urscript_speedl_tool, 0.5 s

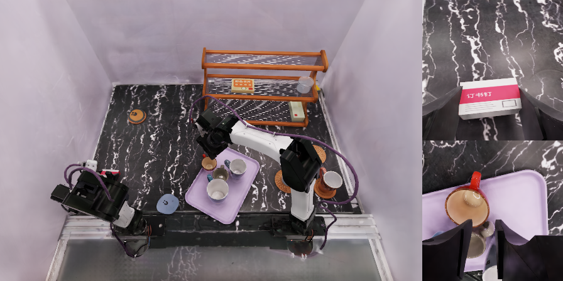R -17 842 452, -31 92 25, 71 5 70, 25. L -455 891 391, 16 32 93, 99 0 -17, 68. Camera 942, -2 85 52, 100 3 0

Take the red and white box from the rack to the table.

speedl(in_tool([-0.033, 0.004, 0.080, 0.00, 0.00, 0.00]), a=5) # right
rq_move(180) # right
speedl(in_tool([-0.036, 0.000, 0.012, 0.00, 0.00, 0.01]), a=5) # left
rq_move(176) # left
